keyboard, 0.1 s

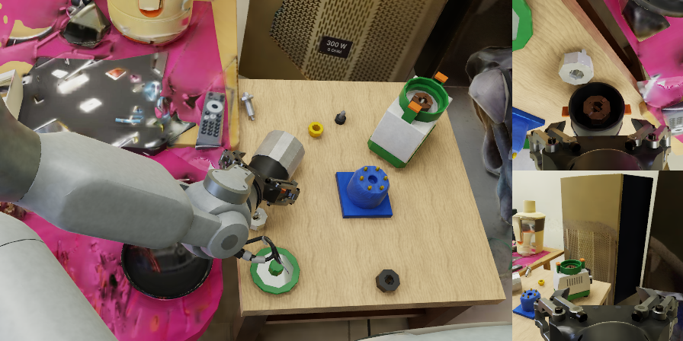R 644 607 358, -43 27 86, 89 -2 45, 97. L 136 825 506, 36 65 67, -88 -1 48, 95. Camera 869, 12 85 51, 99 -14 0

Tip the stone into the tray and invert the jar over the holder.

L> f2 w2
